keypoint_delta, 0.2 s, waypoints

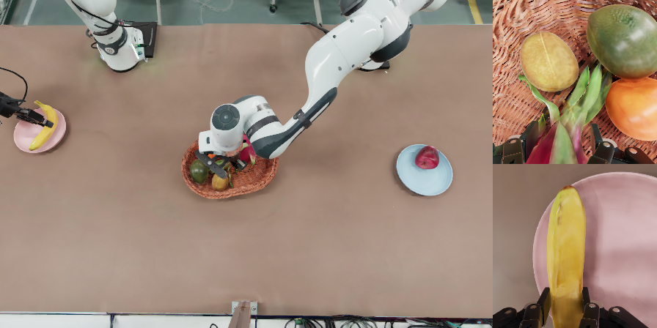R -789 1009 538, 57 82 -10, -78 57 25, 35. L -74 989 371, -3 100 4, -76 -5 65, 58. Camera 1050, -1 94 34, 100 2 0

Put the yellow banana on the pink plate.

R499508499514489496485510506 L495504497531502474471498526
